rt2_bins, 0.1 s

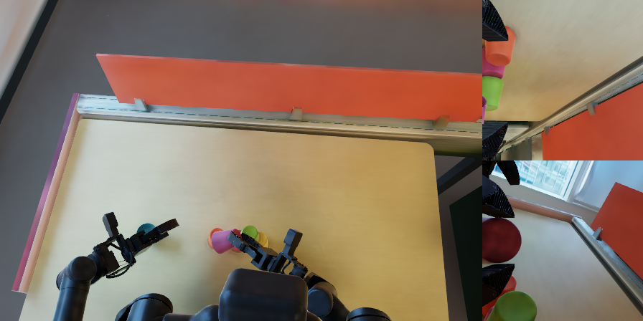R 315 64 233, 57 72 -39, 15 -56 -81, 58. L 337 282 215, 58 -68 -44, 14 -46 88, 95. Camera 16 43 1495, 41 2 -91, 7 -100 1

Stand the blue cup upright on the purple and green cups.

0 125 132 125 116 122 134 145 126 137 122 140 126 129 25
